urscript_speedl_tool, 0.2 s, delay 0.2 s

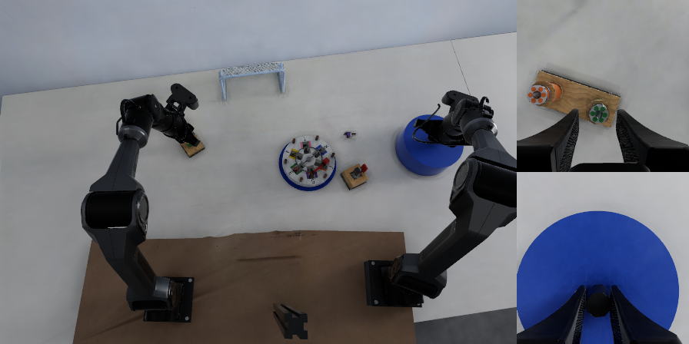R 488 899 411, 11 96 25, 93 -1 -38, 21. L -215 887 430, 18 95 24, 78 1 -63, 37. Camera 991, -1 95 33, 100 1 0

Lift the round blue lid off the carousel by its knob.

speedl(in_tool([0.002, 0.002, 0.000, 0.00, 0.00, 0.00]), a=5) # right
rq_move(237) # right
speedl(in_tool([0.000, 0.000, 0.000, 0.00, 0.00, 0.00]), a=5) # left
rq_move(158) # left
